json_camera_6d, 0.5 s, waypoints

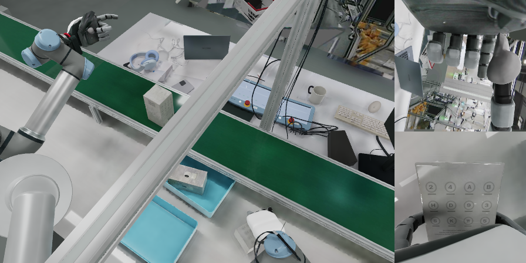R 248 407 1165, 0 58 81, -50 -71 51, 94, tips -28 62 215, -29 178 215, -33 93 138, -54 91 136, -77 93 132. L -377 -475 1241, 97 -15 -17, 2 -68 74, 106, tips 5 64 206, 3 192 204, 21 107 130, 41 110 127, 63 116 119. Camera 1278, 0 -58 -82
{"right": {"position": [0.248, 0.407, 1.165], "rotation": [-0.868, 0.401, -0.294, -0.497, -0.705, 0.505], "gripper": 0.094, "thumb": [-0.028, 0.062, 0.215], "index": [-0.029, 0.178, 0.215], "middle": [-0.033, 0.093, 0.138], "ring": [-0.054, 0.091, 0.136], "little": [-0.077, 0.093, 0.132]}, "left": {"position": [-0.377, -0.475, 1.241], "rotation": [0.222, 0.721, 0.656, 0.023, -0.677, 0.736], "gripper": 0.106, "thumb": [0.005, 0.064, 0.206], "index": [0.003, 0.192, 0.204], "middle": [0.021, 0.107, 0.130], "ring": [0.041, 0.110, 0.127], "little": [0.063, 0.116, 0.119]}}

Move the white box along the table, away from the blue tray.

{"right": {"position": [0.342, 0.465, 1.118], "rotation": [-0.925, 0.305, -0.227, -0.380, -0.752, 0.539], "gripper": 0.048, "thumb": [-0.028, 0.062, 0.215], "index": [-0.029, 0.177, 0.215], "middle": [-0.033, 0.093, 0.138], "ring": [-0.054, 0.091, 0.136], "little": [-0.077, 0.093, 0.132]}, "left": {"position": [-0.377, -0.475, 1.241], "rotation": [0.222, 0.721, 0.656, 0.023, -0.677, 0.736], "gripper": 0.106, "thumb": [0.005, 0.064, 0.206], "index": [0.003, 0.192, 0.204], "middle": [0.021, 0.107, 0.130], "ring": [0.041, 0.110, 0.127], "little": [0.063, 0.116, 0.119]}}
